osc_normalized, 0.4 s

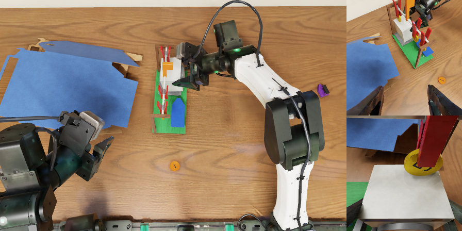R 458 24 100, 5 86 -51, 100 -5 1, 76. L 214 195 277, 66 -42 -62, -55 -83 -2, 50. Camera 53 36 883, 32 0 -95, 0 -100 0

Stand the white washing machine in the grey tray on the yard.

[0.004, 0.018, -0.025, 0.095, -0.009, 0.001, -0.42, -0.001, 0.006, 0.000, 0.000, 0.000, 0.000, -0.07]
